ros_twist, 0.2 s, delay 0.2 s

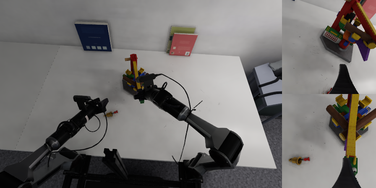R 306 -31 254, 60 30 -74, 38 -92 -6, 46. L 269 181 197, 83 -39 -39, -23 -89 40, 49. Camera -125 -22 948, 51 1 -86, 5 -100 2

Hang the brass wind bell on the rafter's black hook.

right_twist: {linear: {x: 0.017, y: -0.115, z: 0.030}, angular: {x: 0.03, y: -0.16, z: 0.43}}
right_gripper: {position: 0.046}
left_twist: {linear: {x: 0.019, y: 0.074, z: -0.092}, angular: {x: -0.46, y: 0.76, z: 0.79}}
left_gripper: {position: 0.049}
